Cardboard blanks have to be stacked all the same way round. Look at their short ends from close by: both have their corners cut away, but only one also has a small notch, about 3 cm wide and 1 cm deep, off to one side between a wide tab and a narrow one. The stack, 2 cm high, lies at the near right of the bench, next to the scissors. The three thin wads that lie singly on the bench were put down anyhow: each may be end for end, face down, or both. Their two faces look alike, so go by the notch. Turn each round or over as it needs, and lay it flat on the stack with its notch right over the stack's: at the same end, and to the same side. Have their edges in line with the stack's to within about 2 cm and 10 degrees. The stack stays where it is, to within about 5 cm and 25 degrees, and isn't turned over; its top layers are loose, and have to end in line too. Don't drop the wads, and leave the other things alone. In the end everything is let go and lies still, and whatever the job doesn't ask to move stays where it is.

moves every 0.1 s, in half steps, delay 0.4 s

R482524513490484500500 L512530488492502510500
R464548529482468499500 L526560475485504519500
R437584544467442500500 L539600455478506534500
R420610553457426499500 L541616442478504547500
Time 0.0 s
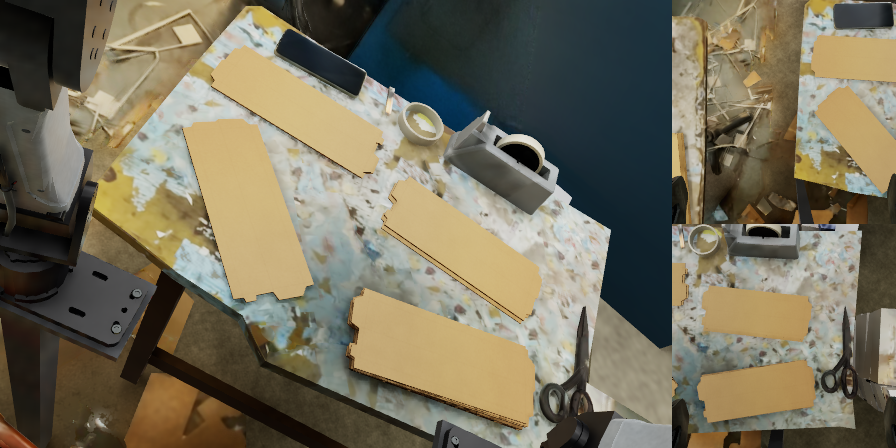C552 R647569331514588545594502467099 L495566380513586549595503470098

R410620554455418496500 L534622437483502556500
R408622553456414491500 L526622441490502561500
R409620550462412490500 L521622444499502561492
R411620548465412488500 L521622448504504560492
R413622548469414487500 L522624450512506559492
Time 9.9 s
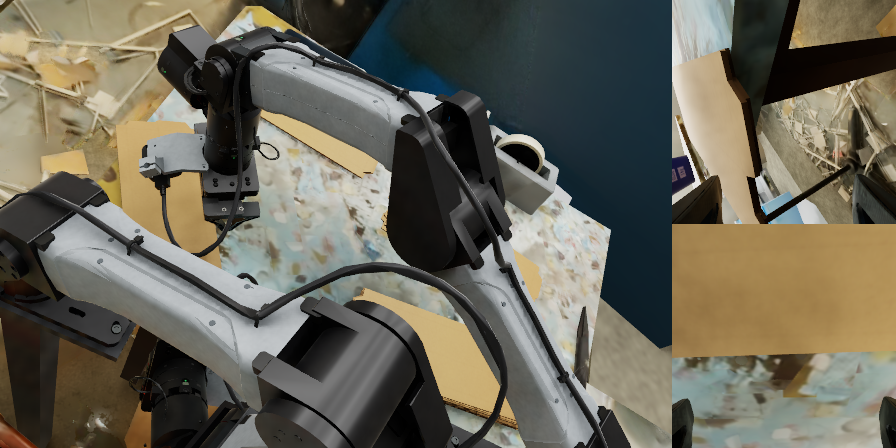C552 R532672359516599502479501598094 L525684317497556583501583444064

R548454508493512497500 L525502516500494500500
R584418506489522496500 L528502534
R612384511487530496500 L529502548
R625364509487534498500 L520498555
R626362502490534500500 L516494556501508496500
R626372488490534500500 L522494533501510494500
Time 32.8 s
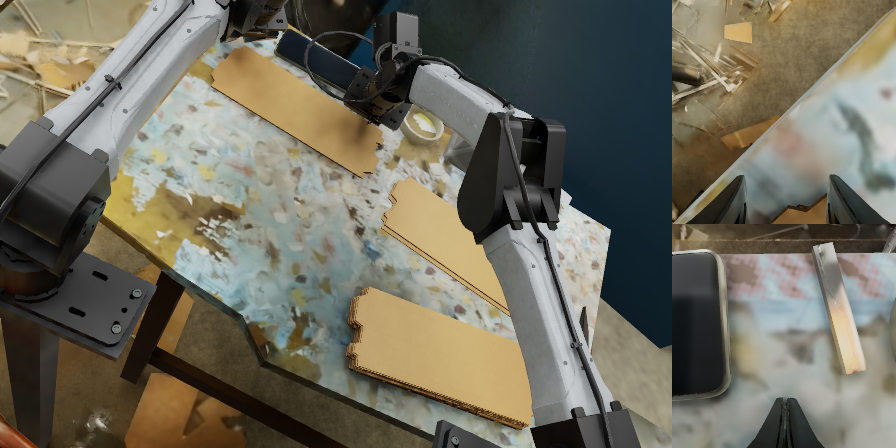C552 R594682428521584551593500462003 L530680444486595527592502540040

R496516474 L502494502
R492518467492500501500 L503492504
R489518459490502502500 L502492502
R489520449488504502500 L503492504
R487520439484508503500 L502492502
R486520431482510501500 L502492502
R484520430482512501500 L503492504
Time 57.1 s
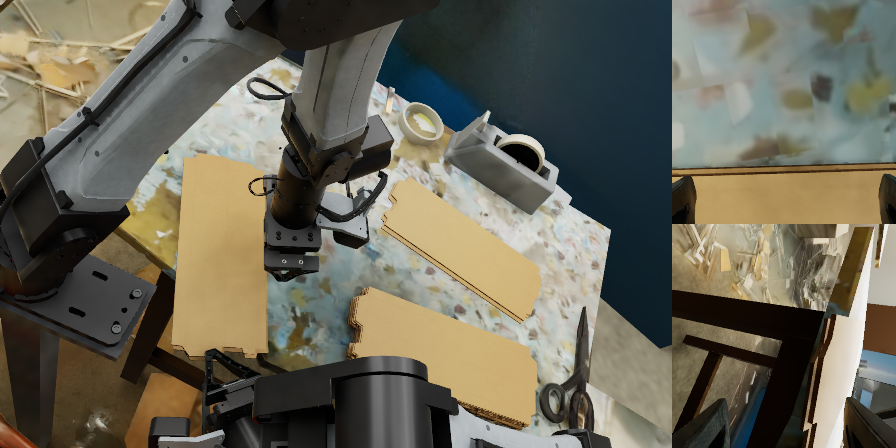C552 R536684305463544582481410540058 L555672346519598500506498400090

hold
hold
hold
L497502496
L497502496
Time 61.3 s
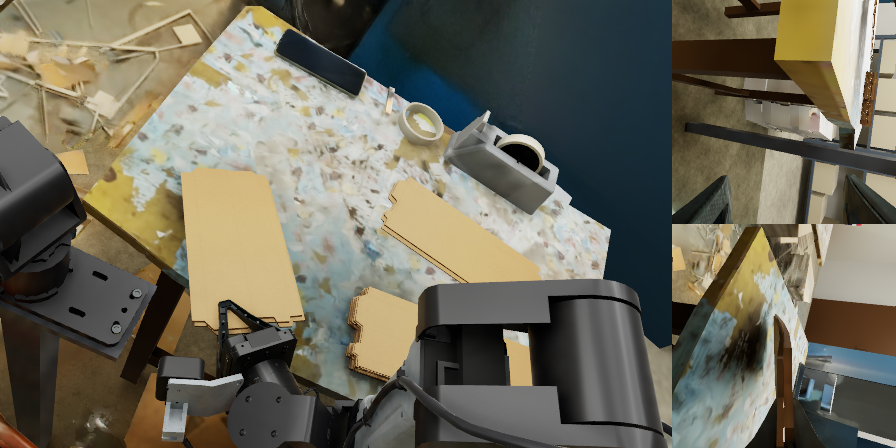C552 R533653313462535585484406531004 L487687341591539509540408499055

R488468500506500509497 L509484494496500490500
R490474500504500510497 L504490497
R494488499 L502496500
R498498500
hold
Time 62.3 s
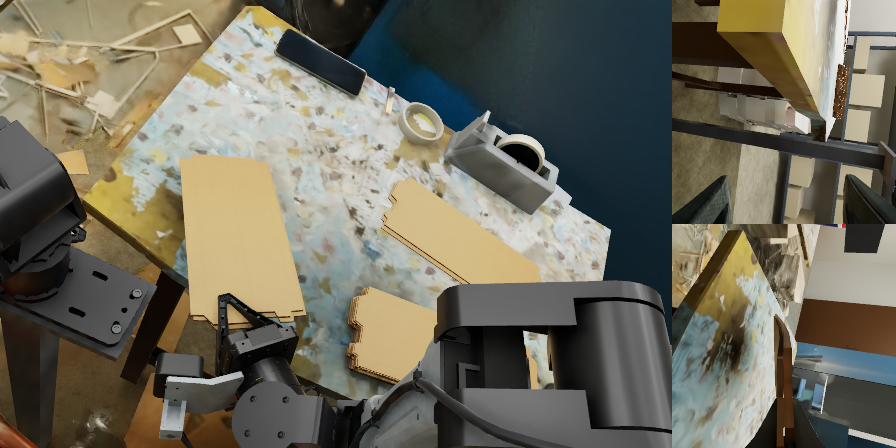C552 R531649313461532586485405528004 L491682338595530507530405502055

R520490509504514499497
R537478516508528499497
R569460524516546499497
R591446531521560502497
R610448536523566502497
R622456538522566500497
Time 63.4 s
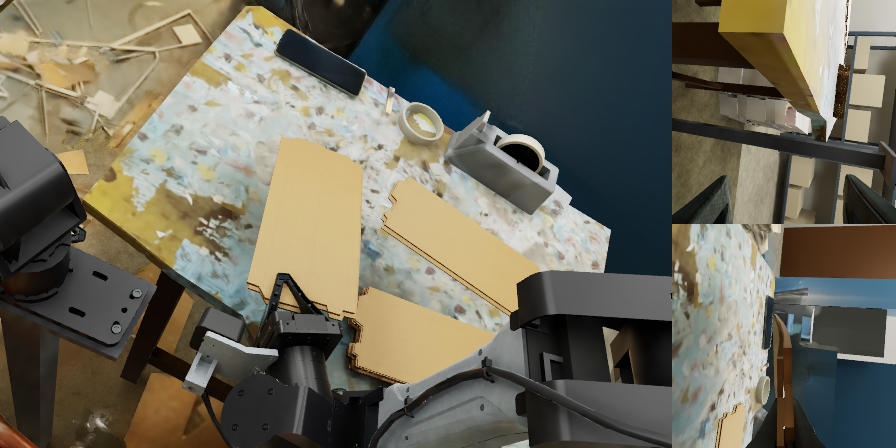C552 R547640319492522597499402522004 L491683338595530507530405502055

R639468518495556497497
R640462512493562495497
R645460503488566492497
R643458493484576491497
R645456483482580489497
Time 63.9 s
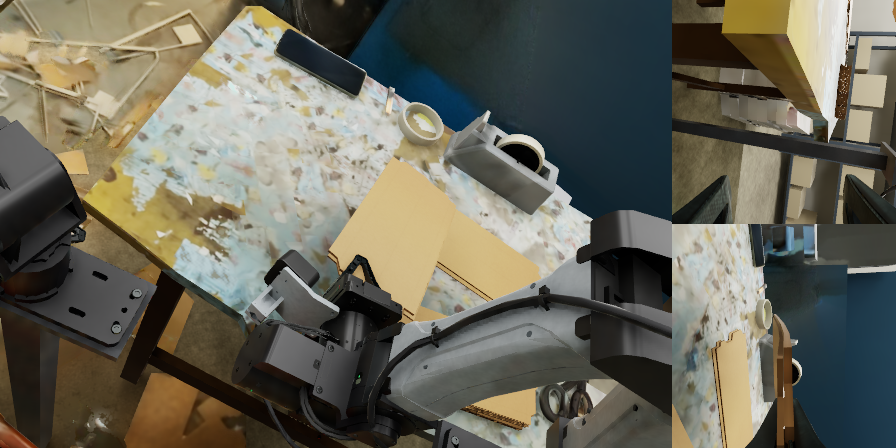C552 R569638328526523594514403520004 L491683338595531507531405502055

R641456469480586487497
R639458459479588483497
R628458451481590483497
R619454447483592483497
R598452446483580483497
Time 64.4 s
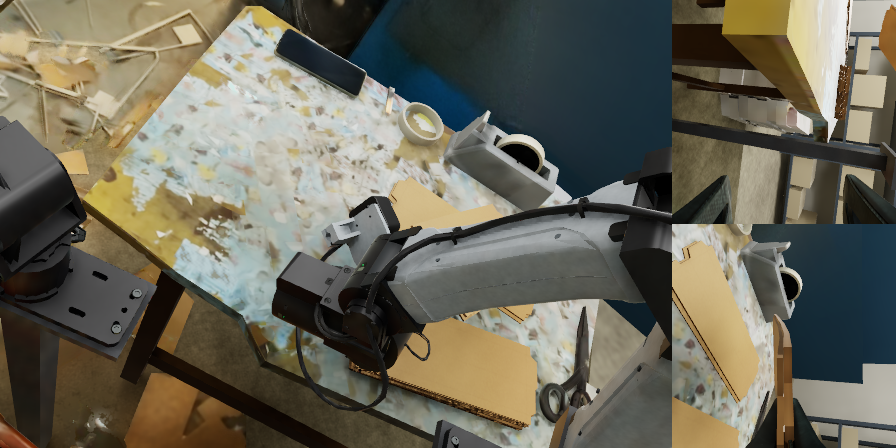C552 R591632332563531572532406512004 L491683338595531507531405502055

R582450447482570481497
R555454452480546479497
R536460459478526479497
R522464464476512480497
R517466469474508480497
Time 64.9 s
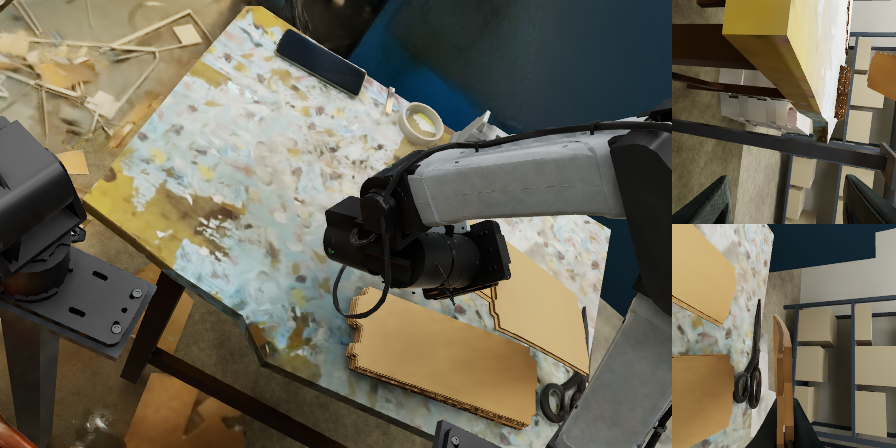C552 R611629330589536528540409491004 L491683338595531507531405502055

R517466471474506480497
R518466473474506478497
R516468475474504480497
R515470479477502482497
R513470481479500485497
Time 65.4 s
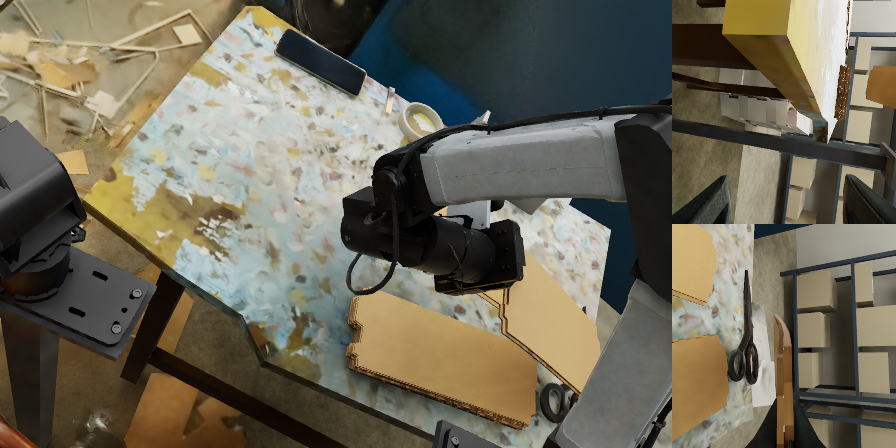C552 R615628328592537516539409485004 L491683338595531507531405502055

R510474486483500487497
R508478488486500488497
R507484493488500492497
R505488495493500495497
R504492497495500497497
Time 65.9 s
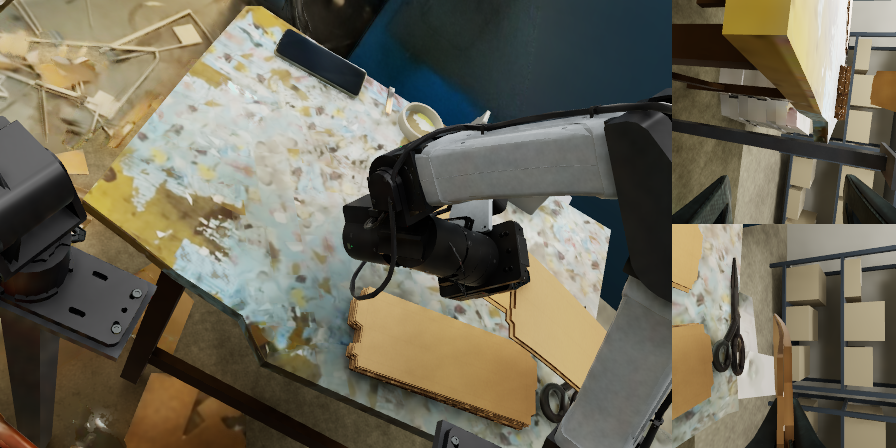C552 R616627325594533512534407489004 L491683338595531507531405502055

R502494498
R502496498
R502496498
R502496498
R502496498
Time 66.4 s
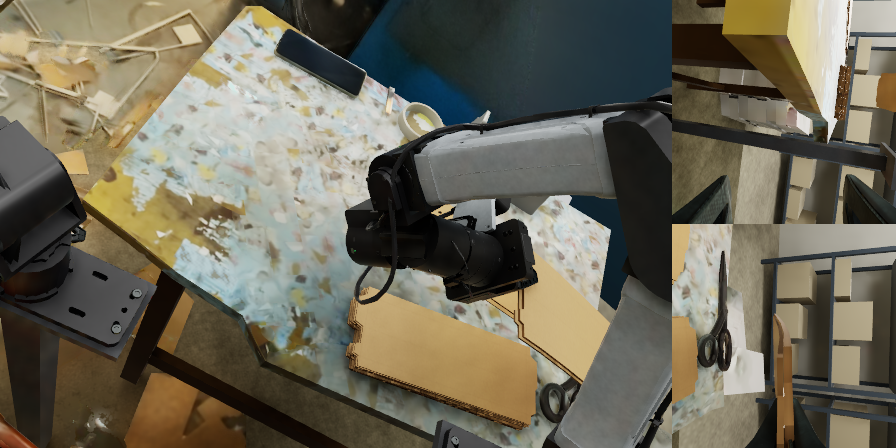C552 R617625325595530511531405493004 L491683338595531507531405502055

R502496498
R502496498
R502496498
R502496498
R502496498
R484512503498500502497
R469526507499500506497
R443550512500498514497
R425568513503498520497
R429580510506498523497
R435590511510500525497
R455594510512502522497
R464596512514502520497
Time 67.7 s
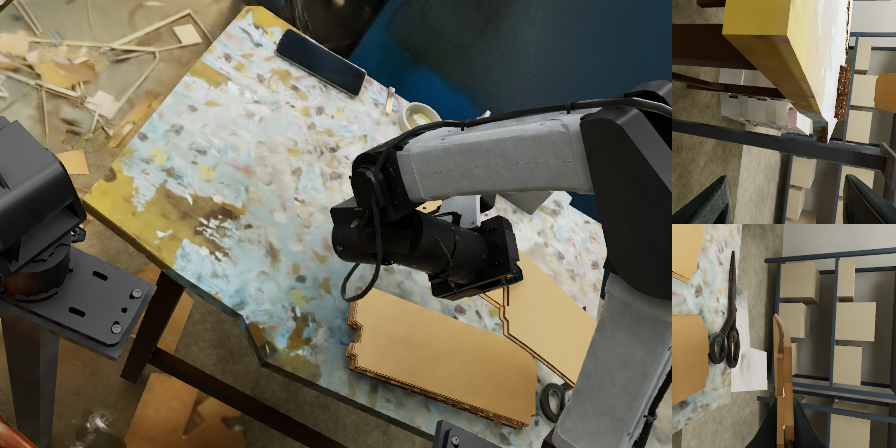C552 R612628326594532511533406495004 L491683338595531507531405502055

R466598514515502518497
R462598517515500518497
R456598518518500519497
R456598518518500521497
R458596515518502521497
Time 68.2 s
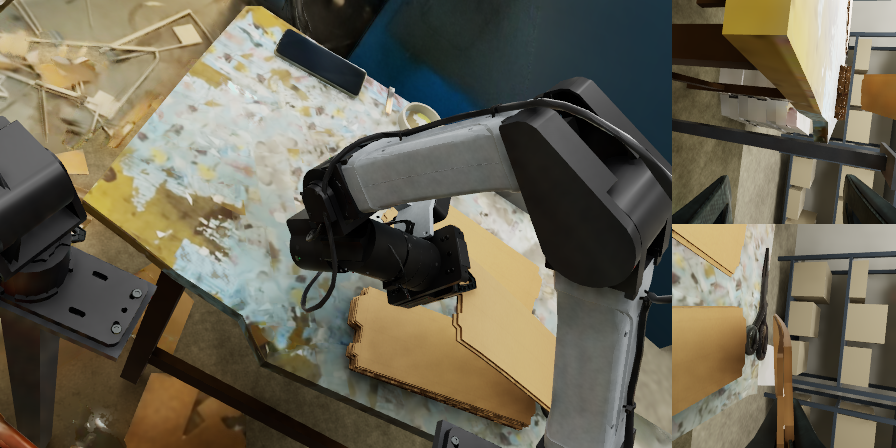C552 R604639326593536510536407499004 L491683338595531507531405502055

R462598515518502523497
R464596514518502523497
R466598514521502525497
R466594516521502527497
R468592516521502529497
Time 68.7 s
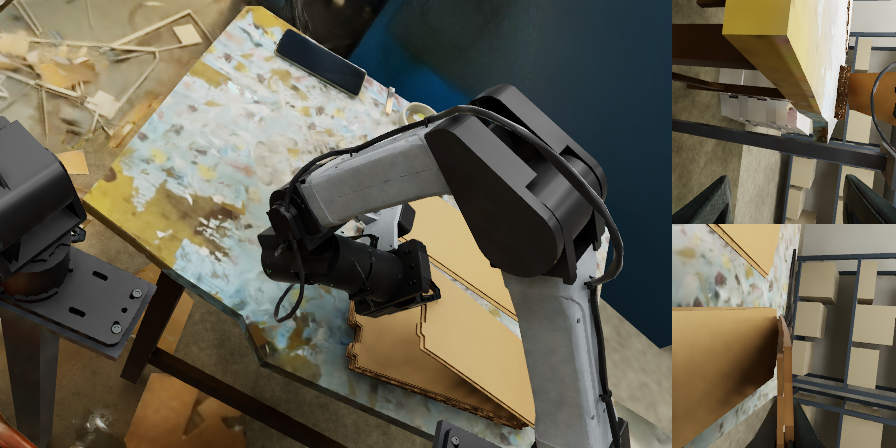C552 R599651327592537510537407500004 L491683338595531507531405502055

R468586516522502531497
R468582516522502531497
R468572516522502531497
R468564516521502529497
R469558518521502527497
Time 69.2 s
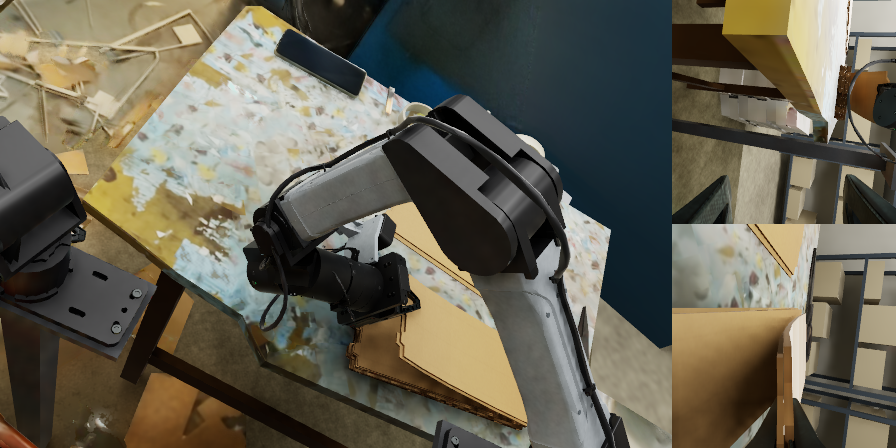C552 R598660327592538510539408500004 L491683338595531507531405502055

R470558515521504527497
R471558517521504527497
R471556517521504527497
R471554517521502527497
R473548517521502525497
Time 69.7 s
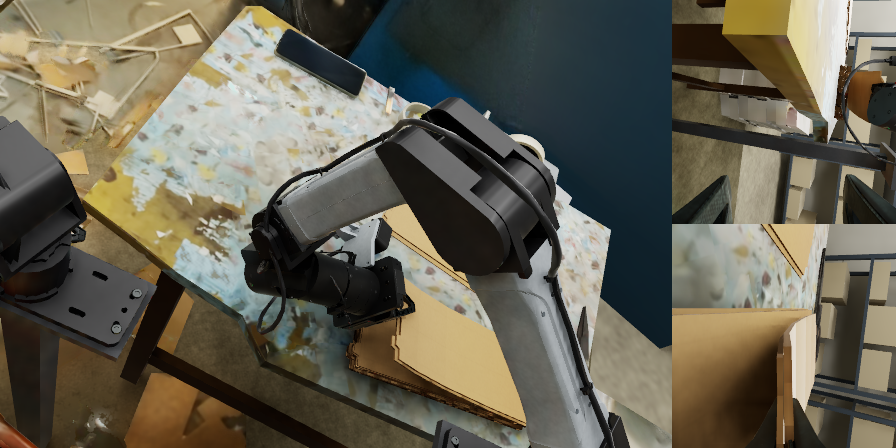C552 R598663327591540510540408500004 L491683338595531507531405502055

R474542517518502523497
R478536516518502519497
R480532516515500518497
R482526513515500514497
R486522513512500512497
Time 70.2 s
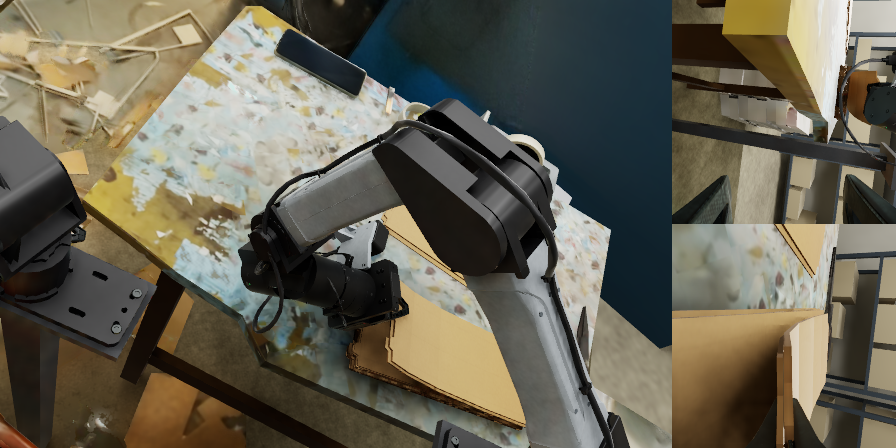C552 R596666327590543510543410497004 L491683338595531507531405502055

R490516510510500508497
R492514510507500507497
R493510507507500505497
R495508507505500505497
R495506507505500503497
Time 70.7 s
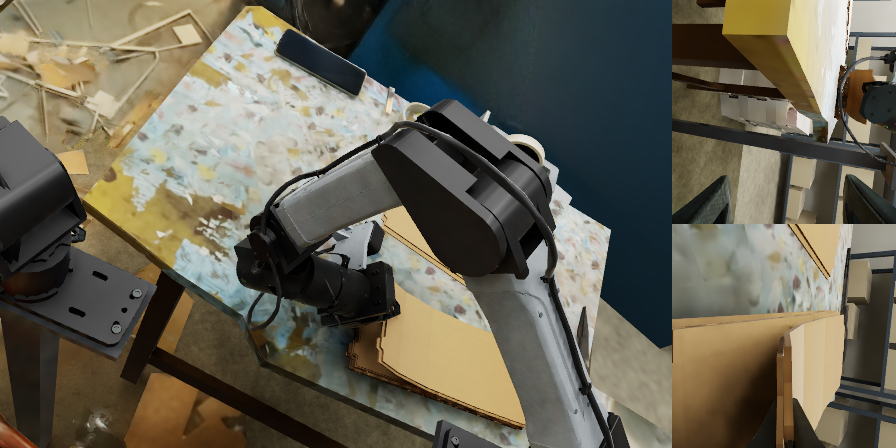C552 R595668328588547512548412494004 L491683338595531507531405502055

R497504505
R497504505
R497502505
R497502505
R499502504
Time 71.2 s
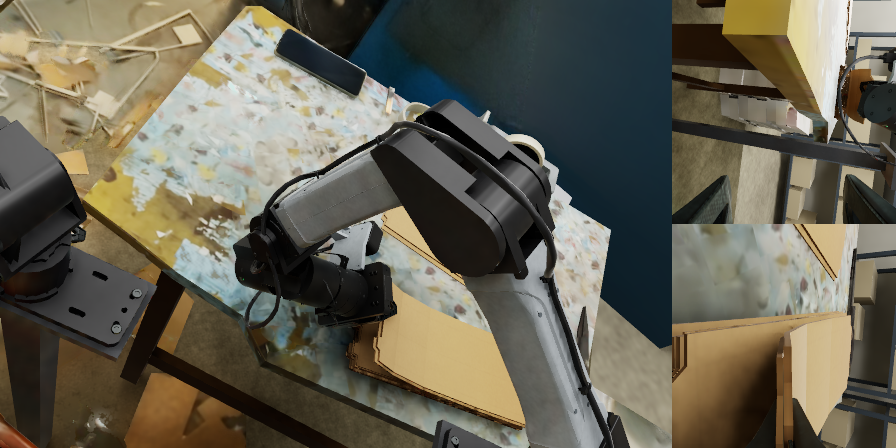C552 R594670328587548512549413493004 L491683338595531507531405502055

hold
R498500502502500502517
R498500502502500500517
R500498500500500500511
R511484492492500491500
R518478485489500486500
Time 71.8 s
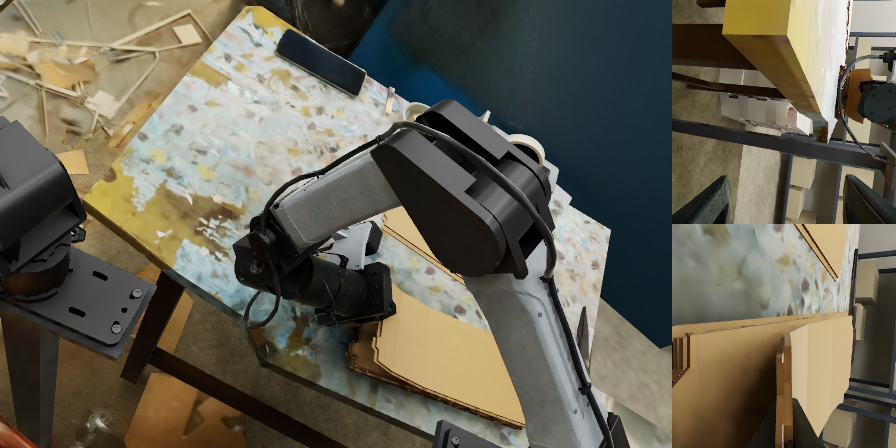C552 R594670328586549513550414492006 L491683338595531507531405502055

R520478484487500486500
R520478484487498486519
R518480487490498488519
R516480487490498488511
R512486490492500491500
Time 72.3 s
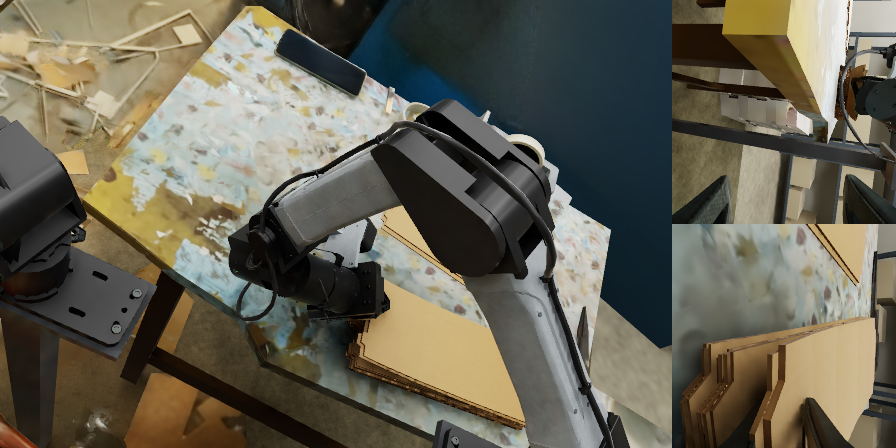C552 R592673330583553515555418486020 L491683338595531507531405502055

R510488490493500493500
R509492492495500495500
R495496497496500499500
R484500501498500502500
R467504506501500508500
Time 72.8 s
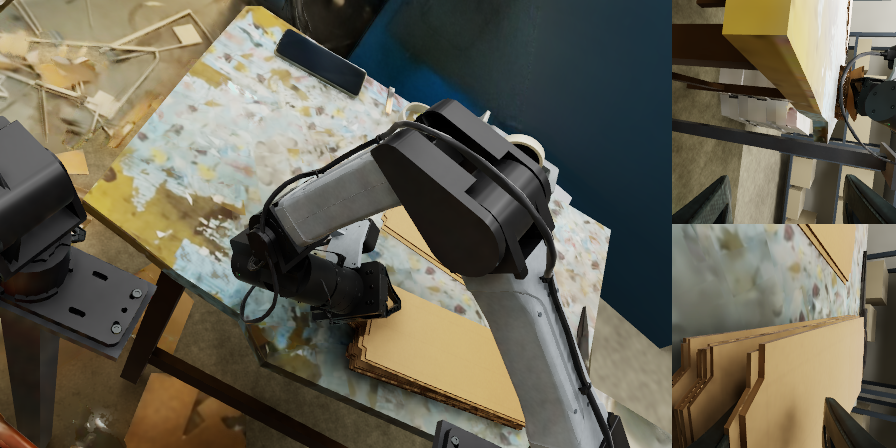C552 R593671329585551514552415489038 L491683338595531507531405502055

R449508513502500514500
R442504514503500516500
R441496512503500516500
R451472509503500516500
R459452507503502518500
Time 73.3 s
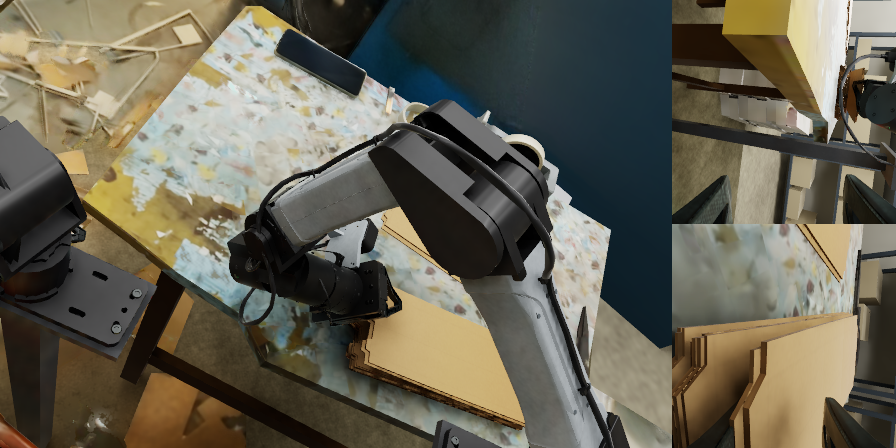C552 R591670329585550513551415491038 L491683338595531507531405502055

R463440509503502518500
R462434515506502521500
R471450511505500515500
R479472508502500512500
R487488504501500508500
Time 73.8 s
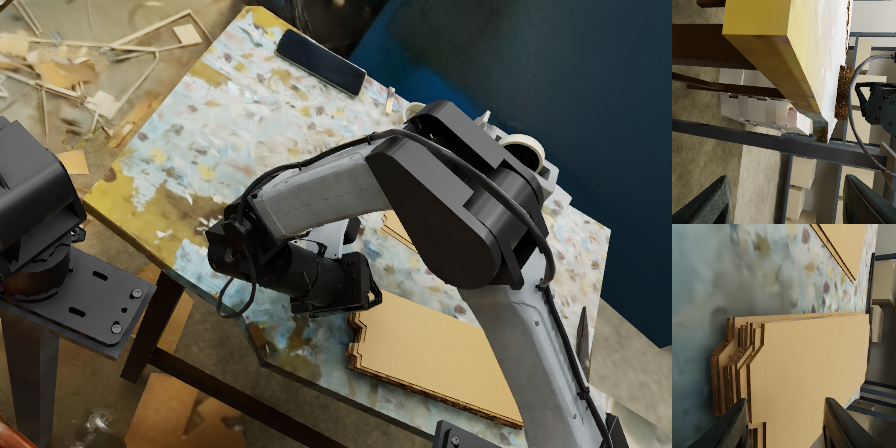C552 R584668330582555514556418491038 L491683338595531507531405502055

R487492506501500508500
R485492507504500510500
R485492507504498510500
R485492509504498510500
R487494508503498508500
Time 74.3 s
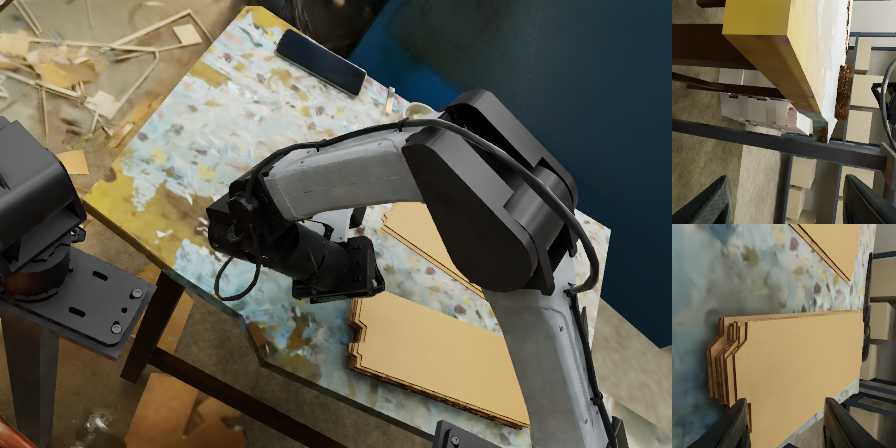C552 R581661331580558514560421489038 L491683338595531507531405502055

R489500508503500506500
R495504505
R494504503
R496504503
R496504503
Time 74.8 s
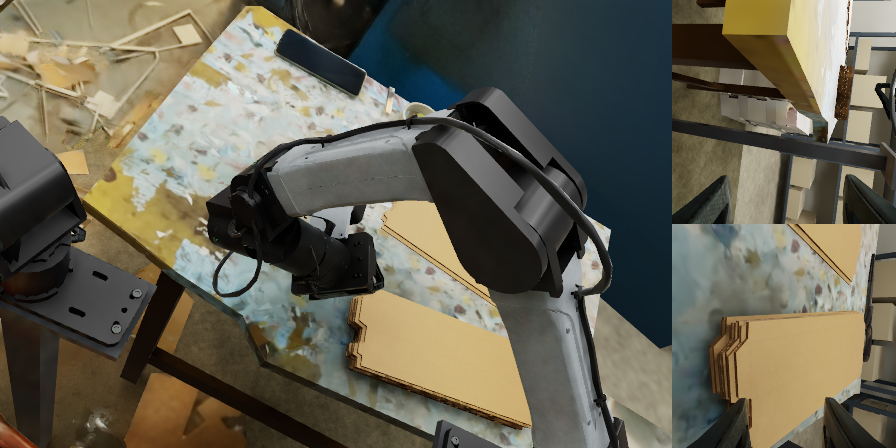C552 R580660331579560514562422489038 L491683338595531507531405502055

R498502502
hold
hold
R528506511505516503500
R558510520509534507500
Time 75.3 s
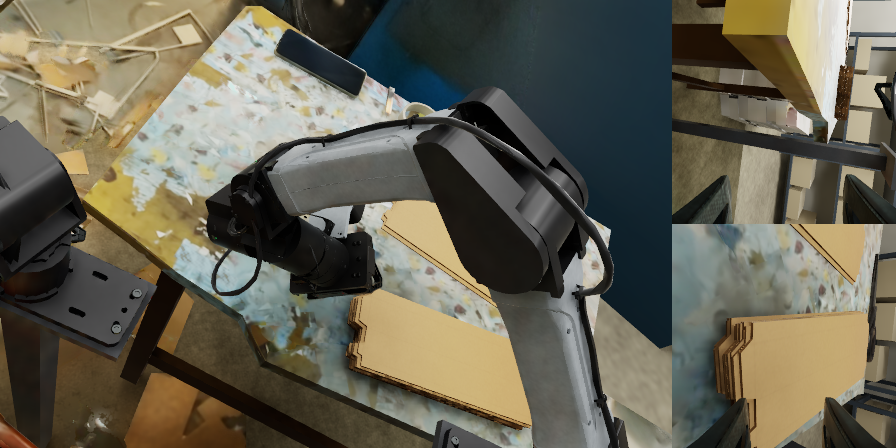C552 R580660331578561514562423489038 L491683338595531507531405502055

R604516528518560511500
R639520530523578514500
R651520528529588517500
R645520529536588518500
R637522529540588517500
R635524527542586517500
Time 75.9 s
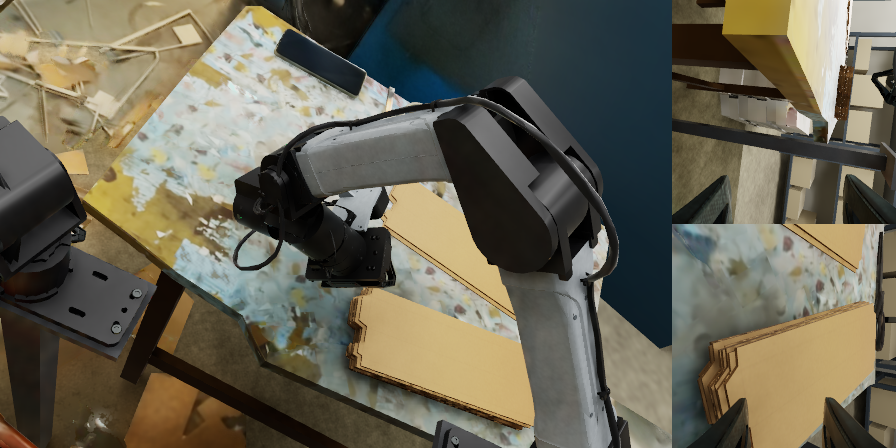C552 R589662335577563503562426474038 L491683338595531507531405502055

R634528525544584517500
R636528525546584518500
R637528527548582518500
R637526531550582518500
R638526535554578517500
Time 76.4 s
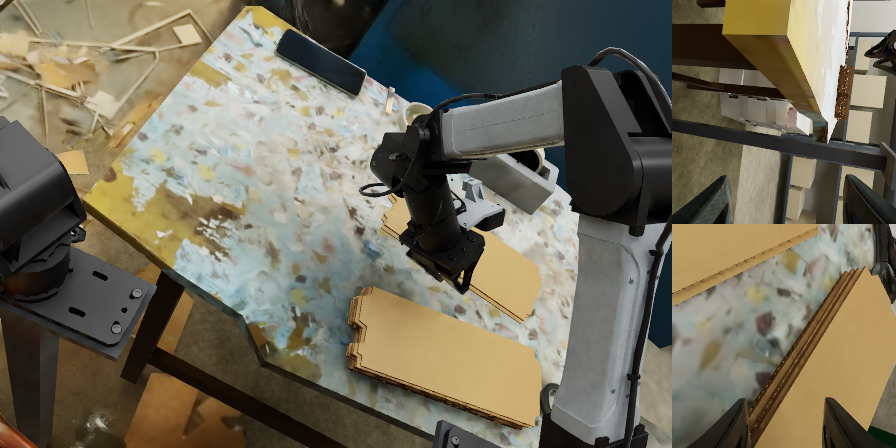C552 R621666340562574472538441429038 L491683338595531507531405502055

R640524545559576514500
R640522549563572513500
R641520551563568511500
R611526544552552509500
R584534538544538507500
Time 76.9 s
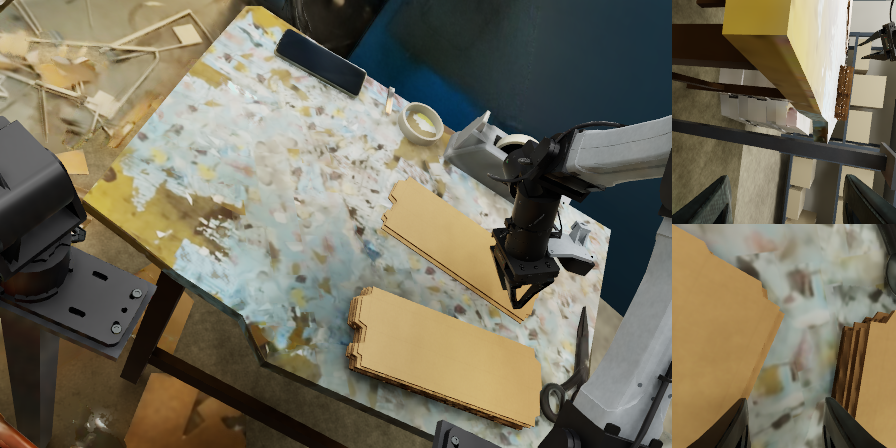C552 R651672343534588466494466406038 L491683338595531507531405502055

R537548526525520506500
R507560517513510506500
R498558511507504505500
R499550506504504501500
R501538508
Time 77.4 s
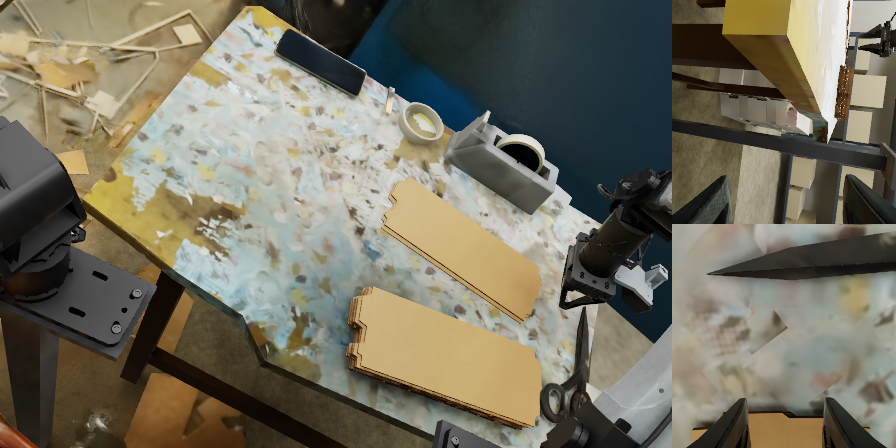C552 R676673348520597486458496409038 L491683338595531507531405502055

R503534506
R501532504
R501532504
R498532502
R498530502
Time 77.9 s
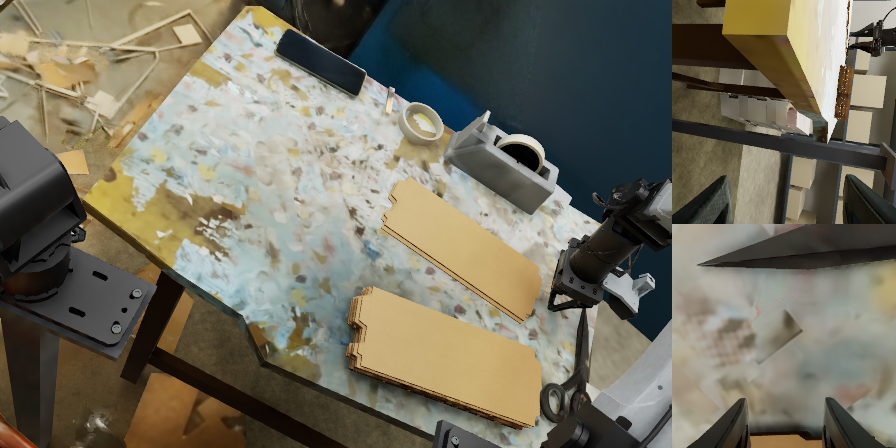C552 R676679349518598489456498410038 L491683338595531507531405502055

R498528502
R498524502
R498524502
R498522502
R500522502
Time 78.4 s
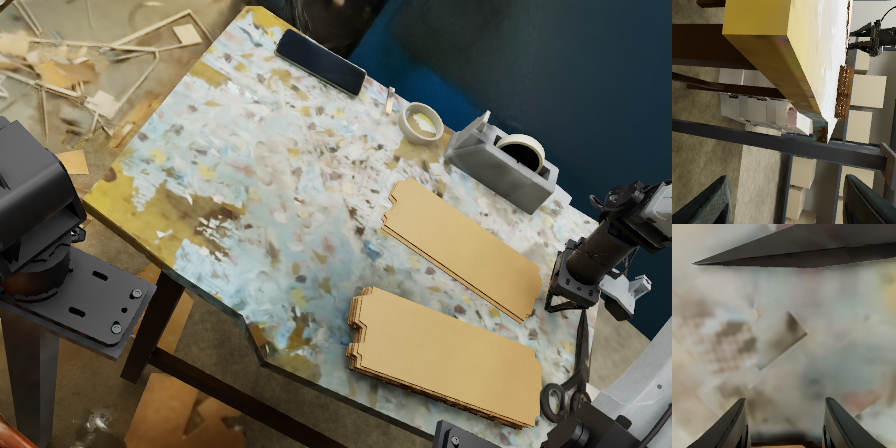C552 R676681350518598490456499410038 L491683338595531507531405502055

R498520500
R500512500
R497512496
R497512496
R497512496
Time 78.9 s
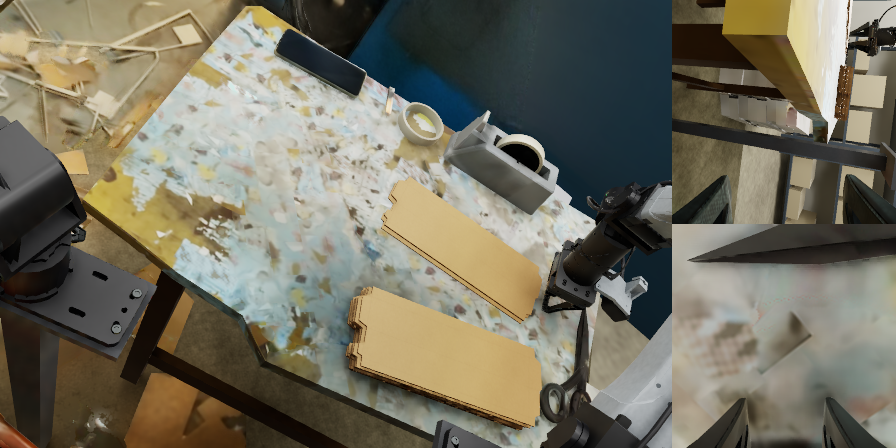C552 R676683350518598490455499410038 L491683338595531507531405502055

R497512496
R497512494
R497512494
R497512494
R497512494
R497512494
R493510497
R487510498
R480508500
R474508503
R467508506499496504500
R463506509501496504500
R458506513501494506500
R452508516499494508500
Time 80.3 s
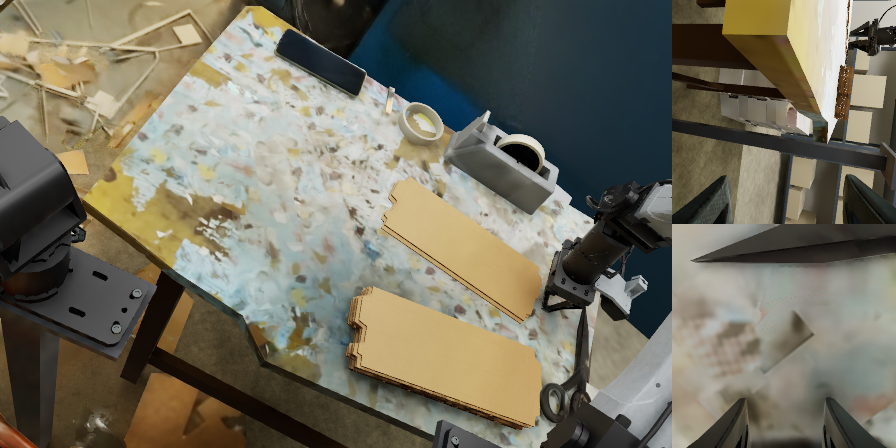C552 R676683351520598490455500411038 L491683338595531507531405502055

R449508519499492508500
R447508521500492510500
R445508522500492510500
R443508522500492512500
R443508522500492512500
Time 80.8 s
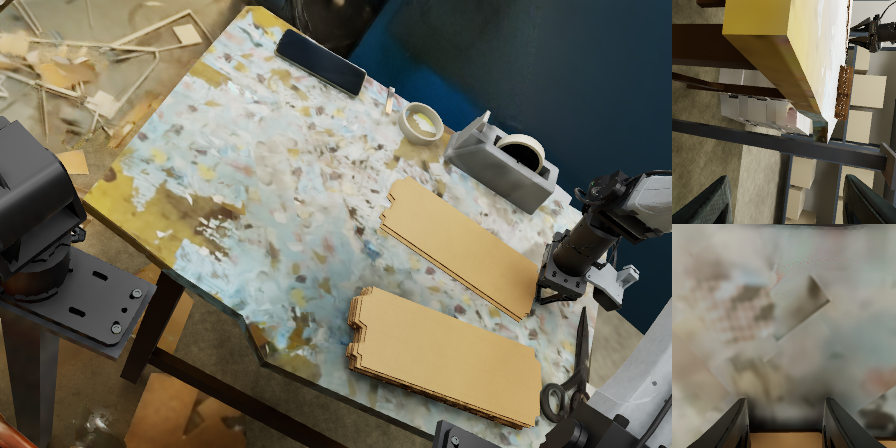C552 R673683354523597490458501409038 L491683338595531507531405502055

R441508522500492512500
R441508522500490512500
R441508522500490512500
R441508521500490512500
R443508520498490513500
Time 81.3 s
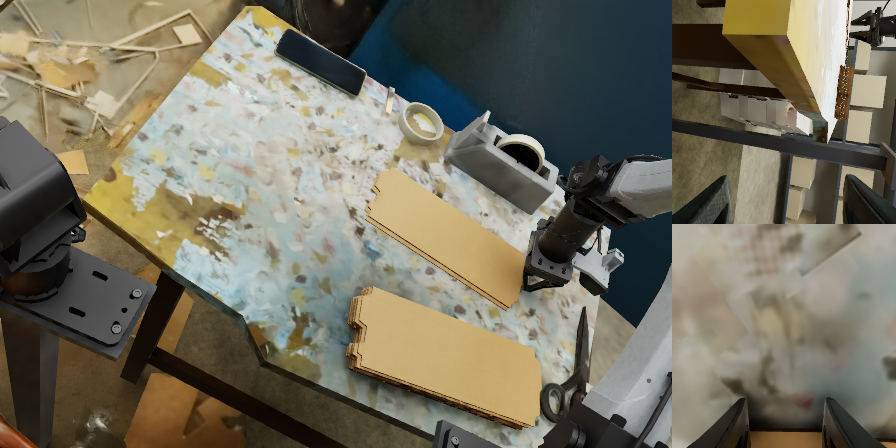C552 R667683359524597491463501407039 L491683338595531507531405502055

R441508521498490513500
R441508521498488513500
R440508519498488513500
R440508517498488513500
R440508517498490511500
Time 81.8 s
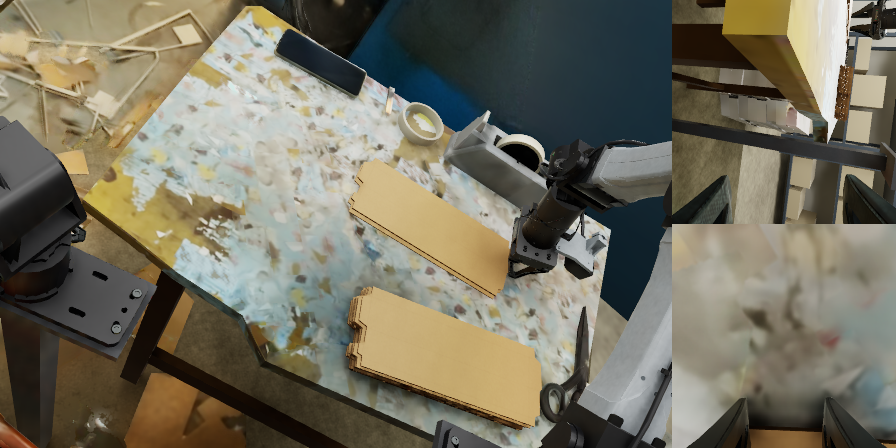C552 R661683364525597493469501405039 L491683338595531507531405502055

R440508515498490511500
R440508515498488511500
R441508512498488513500
R441508512498488513500
R441508512498490511500
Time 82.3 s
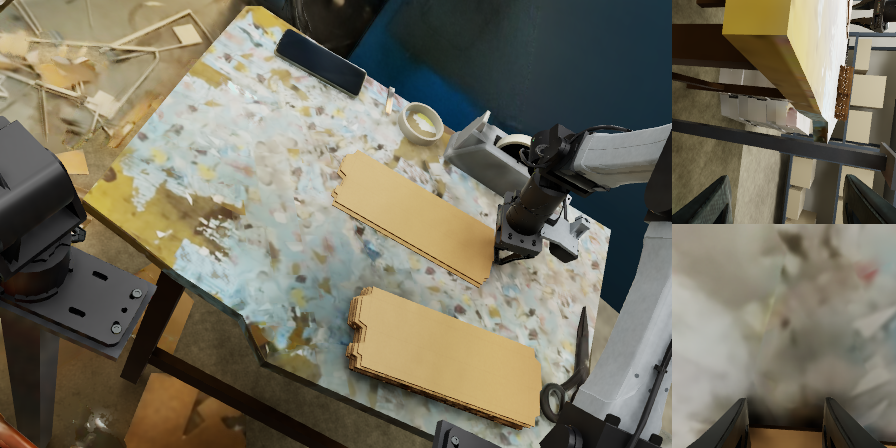C552 R654683369525597495476501403039 L491683338595531507531405502055

R439508513496488511500
R439508511496488511500
R439508509496488511500
R440508506496490511500
R440508506496490511500
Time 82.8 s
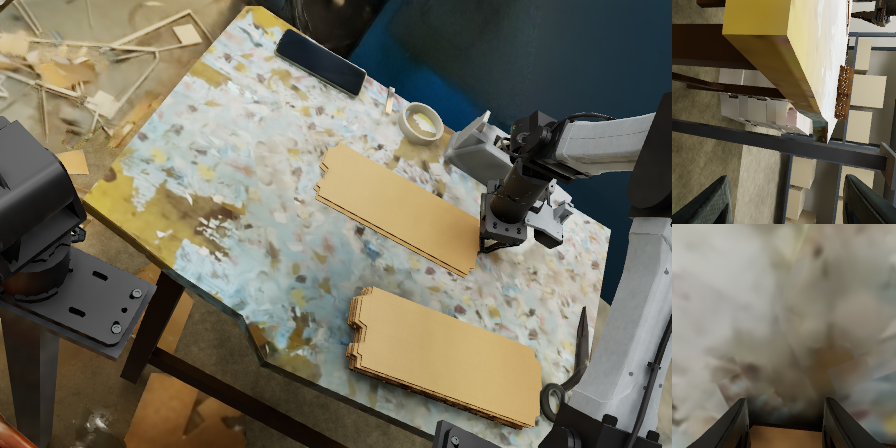C552 R647683373525597497482501402039 L491683338595531507531405502055

R440506506496488511500
R438508507496488511500
R438508505496488511500
R440508504496488511500
R440508502495488509500
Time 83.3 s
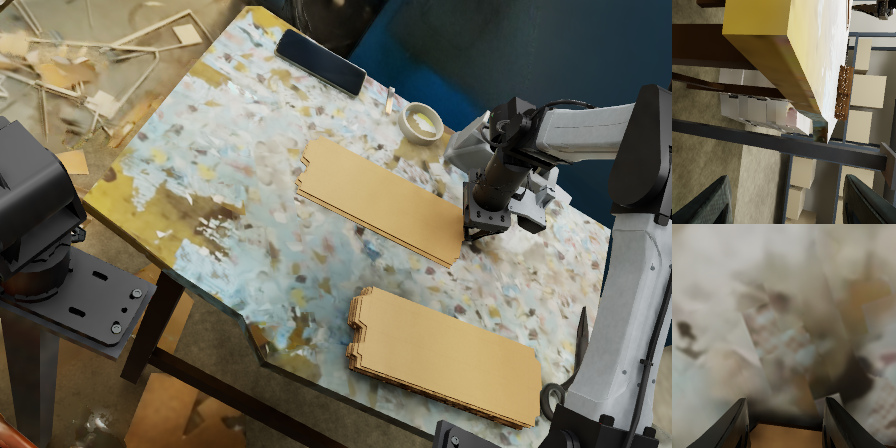C552 R639683377525597498489501401039 L491683338595531507531405502055

R440508502495488509500
R439508500493488509500
R439508500493488509500
R441506500493488509500
R441508498493488509500
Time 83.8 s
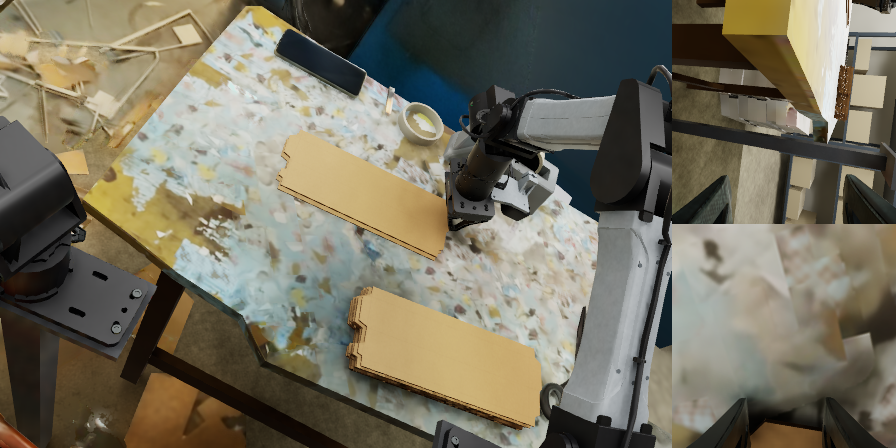C552 R632683381525597501496502400039 L491683338595531507531405502055

R440508496493488509500
R440508496493488509500
R440508494493488509500
R440506494493488509500
R440506492493488509500
